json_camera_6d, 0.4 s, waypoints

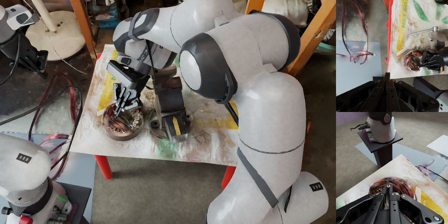R -170 1 1076, -47 80 38, -69 -60 40, 8. L -386 -117 968, 30 54 79, 95 -15 -26, 0. Camera 993, 0 -55 -83
{"right": {"position": [-0.170, 0.001, 1.076], "rotation": [-0.543, 0.075, -0.836, -0.695, -0.599, 0.398], "gripper": 0.008}, "left": {"position": [-0.386, -0.117, 0.968], "rotation": [0.018, -0.831, 0.556, 0.954, -0.153, -0.258], "gripper": 0.000}}

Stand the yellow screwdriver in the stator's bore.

{"right": {"position": [-0.177, -0.001, 1.081], "rotation": [-0.536, 0.066, -0.841, -0.696, -0.599, 0.396], "gripper": 0.020}, "left": {"position": [-0.386, -0.117, 0.968], "rotation": [0.019, -0.830, 0.558, 0.954, -0.152, -0.258], "gripper": 0.000}}
